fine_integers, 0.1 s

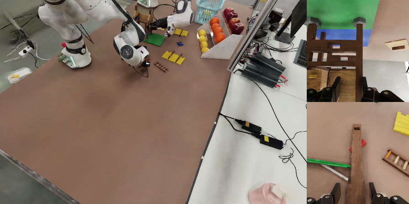R 417 -362 35, -7 61 -79, 93 32 16, 48. L 275 -24 132, -90 -10 -42, 11 -99 0, 37. Camera 861 -1141 862, -23 53 -82, 88 47 6
41725,-36207,3463,-14735,-21768,-6781,4800,27500,-2448,13211,25956,1431,-16598,3740

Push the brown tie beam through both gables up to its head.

42184,-36233,2373,-14978,-21803,-6690,4812,27493,-2453,13213,25957,1432,-16600,2529
